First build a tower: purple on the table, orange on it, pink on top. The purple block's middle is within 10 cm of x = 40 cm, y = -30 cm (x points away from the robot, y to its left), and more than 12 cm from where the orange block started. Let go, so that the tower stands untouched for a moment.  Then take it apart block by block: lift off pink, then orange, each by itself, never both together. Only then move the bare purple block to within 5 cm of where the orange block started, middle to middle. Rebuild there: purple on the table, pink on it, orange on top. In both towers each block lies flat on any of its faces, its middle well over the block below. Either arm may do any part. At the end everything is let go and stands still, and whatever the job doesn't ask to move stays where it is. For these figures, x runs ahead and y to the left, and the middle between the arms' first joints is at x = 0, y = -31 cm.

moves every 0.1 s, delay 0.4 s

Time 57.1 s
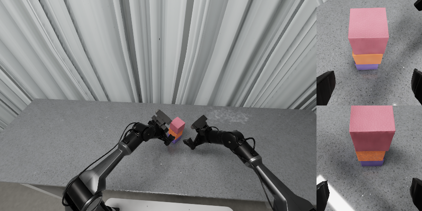C546 R541657350454574548574503567099 L510652351554571545564500423098

R495481507503502500500 L491508495497499501500
R495482507504501500500 L492509496497499501500
R495481507504501501500 L492509496496499501500
R496481507504501501500 L492509497496499502500
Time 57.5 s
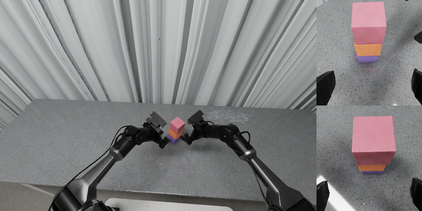C546 R538653353454575547574503567099 L504650346554571545564500423098

R497481506504501501500 L493510498496499502500
R497481505505501500500 L493510498496499502500
R497481505505501500500 L494511498496500502500
R498481505505501500500 L495511499496500502500
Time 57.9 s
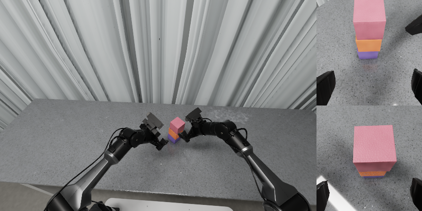C546 R536652355455576547575503567099 L502649344554570546564501423098

R500483504505501501500 L497512501496500501500
R501485502504501501500 L499512503496499501500
R502485501505501501500 L501512504496499501500
R502485501505501501500 L501512504496499501500
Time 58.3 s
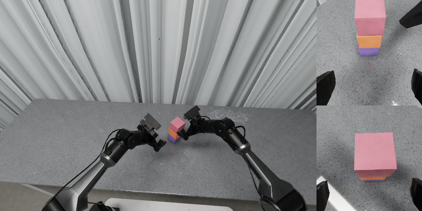C546 R534650357455576547575503566099 L499648342554571546564501423098

R502485502505501501500 L501512504496499501500
R501485501505501501500 L501512505496499501500
R501487501504501501500 L502511504496499501500
R500491500 L502510503497500501500
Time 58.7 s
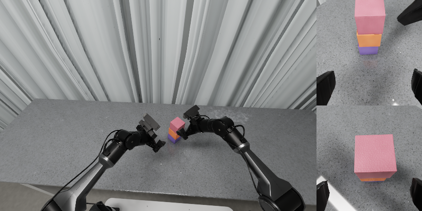C546 R534650357455576547575503566099 L499648342554570546564501423098

R500495501 L501507502
R500498501 L500503501
hold
hold
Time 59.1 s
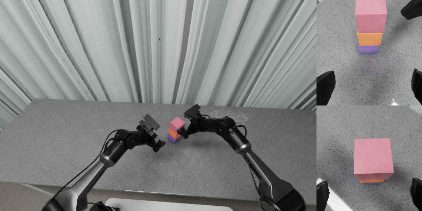C546 R534647357455574550575501566099 L499650342554572544564500423098

hold
hold
R493505509
R487511519500499500500
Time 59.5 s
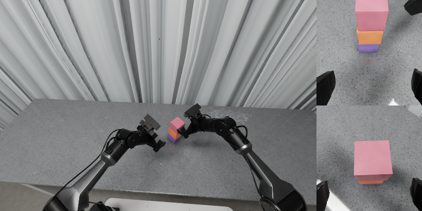C546 R534647357455574550575501566099 L499651343554572544564499423098

R482518525
R481525526499498499500
R483529521
R486529517
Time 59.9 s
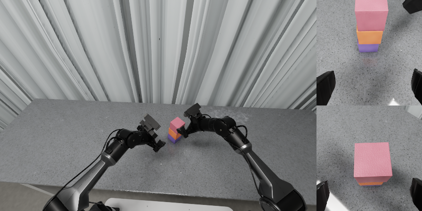C546 R533646360455573551575501566099 L499651343553572544564499423098

R489525511500499500495
R492525506499499500495
R495519502498499500460
R497512500498499500460
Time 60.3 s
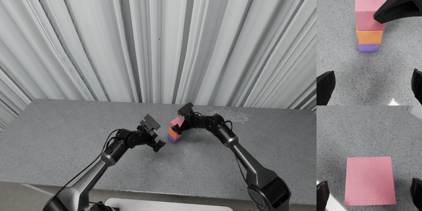C546 R528654367455574550575500566099 L499651343553572544564499423098

R499507498499499500462
R499505497499499500481
R500505497499499500489
R500505497498499500489
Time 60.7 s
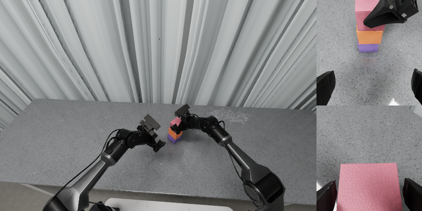C546 R526660370454573550575500567061 L499651343553572544564499423098

R500504497499500500489
R502490498
R503476498499501500490
R515472500499506500490 L510505508
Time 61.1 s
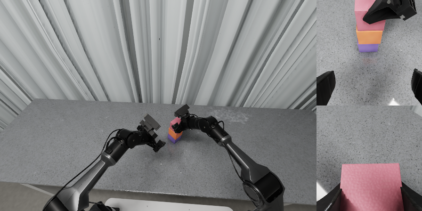C546 R525660370454573550574501567054 L499651343553572544564499423098

R527473504500512500490 L519509516
R538482507500517499490 L527511522
R544486508501519499490 L529510524501499500500
R546489508502520500490 L529509525
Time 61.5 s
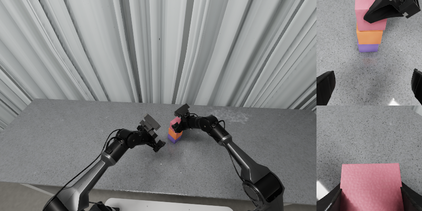C546 R526656369454574549575502567054 L499652343553573543564499423098

R547494507501520500490 L529508525
R547498509501520499490 L528507525503499499500
R547499510502520499490 L528506524503499498500
R545505510503519499490 L519500516503499498500
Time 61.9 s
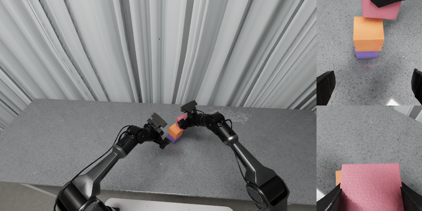C546 R537653371465574557586502551054 L508658350552575541564498423098

R543512509503518499490 L510494507504499498500
R538519509503516499490 L503489502504499499500
R534524509503514498490 L502487500504500499500
R530527509503512498490 L501487500504500499500
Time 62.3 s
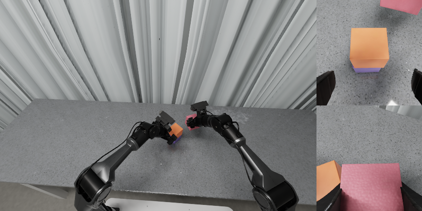C546 R551654372477575562595502532054 L517664358552575541564497424098

R528529508503510498490 L501488499504500499500
R520517507503507498490 L500490499503500499500
R517515507503505498490 L500490500503500498500
R515515507503505497490 L500492500
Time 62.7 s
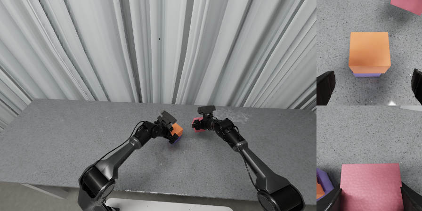C546 R561664373488575565599502516054 L518664359552575542565498424098

R516517506503505497490 L500495500
R513511505502503497490 L500498500
R511510505502502497490
R510510506502502497490
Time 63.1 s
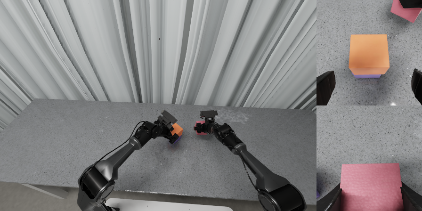C546 R566671373492575566600503509054 L518662359552573543565499424098

R510511505502502497490
R510510505501502496490
R510510505501502496490
R510510505501502496490
